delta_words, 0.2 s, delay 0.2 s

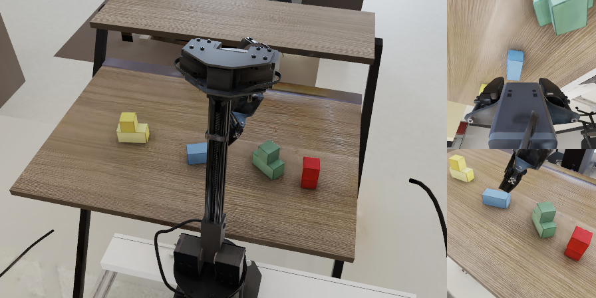R -5 560 622, -44 89 -9, 27 4 -96, 50. Camera 646, 0 70 71, 100 0 0

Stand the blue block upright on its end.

R left 19 down 11 away 6 tipnear 3 cw 6 tipleft 9 open 1
